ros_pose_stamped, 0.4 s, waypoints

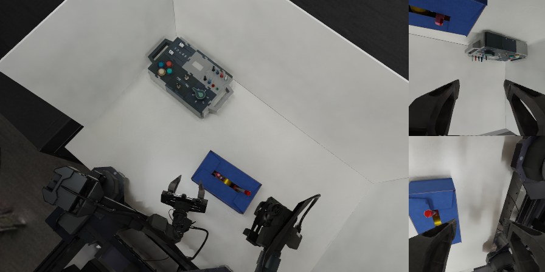R 253 -206 286, -30 10 -95, -95 -9 29, 66. L 231 38 261, 75 36 -56, -43 90 0, 64. Camera 205 -39 1269, 17 13 -98, 64 -77 1
right_pose: {position: {x: 0.2529, y: -0.2058, z: 0.2858}, orientation: {x: 0.724, y: -0.671, z: -0.147, w: 0.066}}
right_gripper: {position: 0.0660}
left_pose: {position: {x: 0.2314, y: 0.0376, z: 0.2607}, orientation: {x: -0.193, y: 0.862, z: 0.104, w: 0.457}}
left_gripper: {position: 0.0640}

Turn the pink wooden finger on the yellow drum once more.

right_pose: {position: {x: 0.2516, y: -0.2054, z: 0.2819}, orientation: {x: 0.725, y: -0.668, z: -0.151, w: 0.072}}
right_gripper: {position: 0.0669}
left_pose: {position: {x: 0.2314, y: 0.0393, z: 0.2584}, orientation: {x: -0.193, y: 0.862, z: 0.109, w: 0.457}}
left_gripper: {position: 0.0672}
